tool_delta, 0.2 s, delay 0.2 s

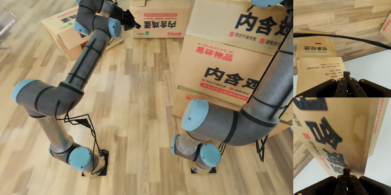R 505 271 470, 74 67 -6, 51 -50 70, 0. L -58 468 799, 79 59 16, 1 -28 96, 0. Camera 1060, -2 83 56, 100 2 0

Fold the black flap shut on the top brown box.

R565519561500500500499 L500500500500500500501
